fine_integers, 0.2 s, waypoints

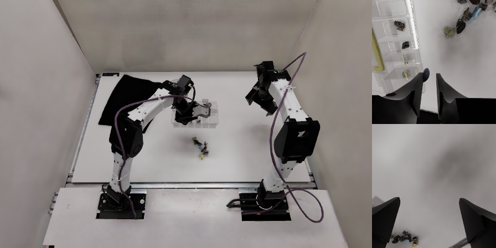R 388 -316 166, 29 -29 -91, -70 -71 1, 86. L 351 24 116, 1 -44 -90, -99 13 -7, 20. Camera -183 23 954, 52 1 -85, 0 -100 -1
38773,-31601,16572,27041,-11008,5762,8583,35099,2415,11564,18310,-21306,4980,2001

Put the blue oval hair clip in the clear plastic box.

38755,-31591,16592,27044,-11001,5767,8570,38586,3252,12610,19075,-20191,5714,1332
